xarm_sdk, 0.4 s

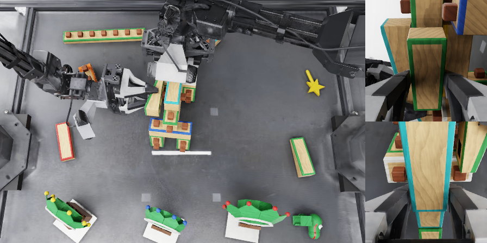R 182 11 109, -11 1 -99, 10 100 0, 31. L 115 64 111, -9 -100 -1, -18 3 -98, 31. Camera -156 -1 806, 29 0 -96, 0 -100 0
right.set_servo_cartesian([182.4, 10.7, 109.3, 179.8, -6.6, 174.6])
right.set_gripper_position(467)
left.set_servo_cartesian([114.6, 63.9, 110.7, -90.5, -10.4, 174.9])
left.set_gripper_position(465)

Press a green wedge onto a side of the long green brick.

right.set_servo_cartesian([181.4, 10.9, 107.3, 179.8, -6.6, 174.8])
right.set_gripper_position(0)
left.set_servo_cartesian([114.9, 59.6, 110.1, -90.7, -10.6, 174.9])
left.set_gripper_position(0)
